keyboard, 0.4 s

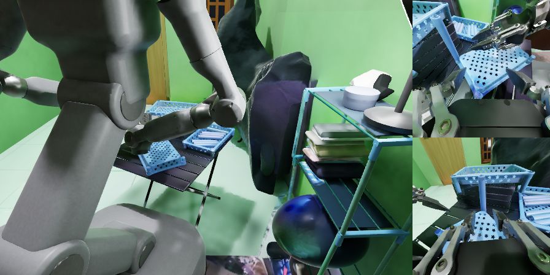R -225 502 984, 5 39 92, 100 -2 -5, 43. L -317 502 962, 82 57 -8, -10 0 -100, 88. Camera 594, 0 48 88, 100 0 0

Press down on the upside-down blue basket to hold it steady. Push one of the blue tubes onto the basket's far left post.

esc
